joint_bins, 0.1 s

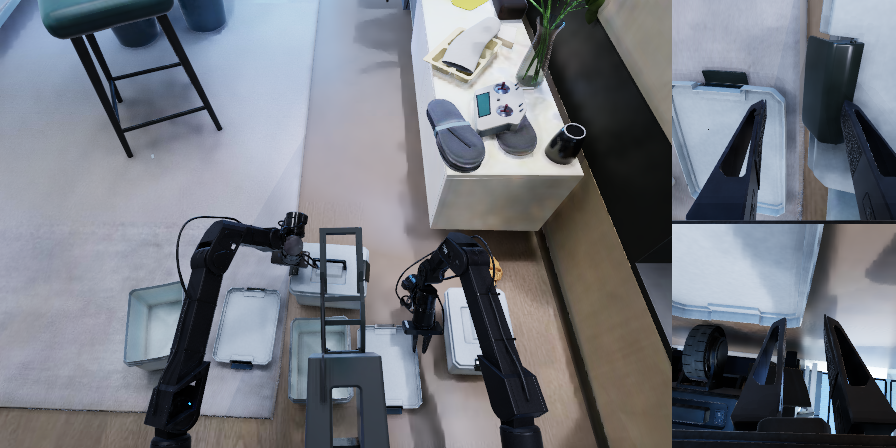R joints 16 106 -84 32 -5 10, 205 -229 68, -61 7 -79, -3 -100 -7, 24. L joints -39 102 -102 8 48 1, 451 152 163, 22 16 -96, -11 -98 -18, 42. Camera -119 7 1291, 53 0 -85, -3 -100 -2

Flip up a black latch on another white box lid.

128 128 128 128 128 128 67 129 129 127 128 127 128 116
